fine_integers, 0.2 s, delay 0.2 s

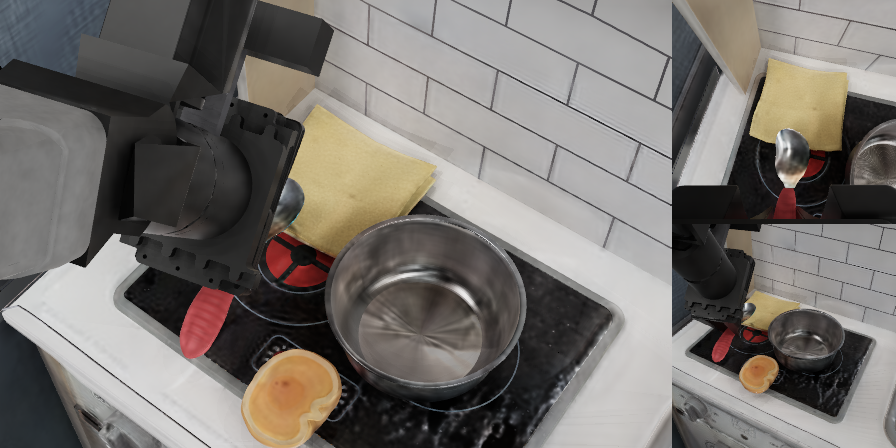R 348 94 48, 55 13 -83, 24 -97 1, 17. Camera 102 -170 596, 46 34 -82, 60 -80 0
34788,9417,4822,-29226,-3593,-9032,1680

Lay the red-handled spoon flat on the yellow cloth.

40271,10020,4128,-29672,-2060,-9043,296
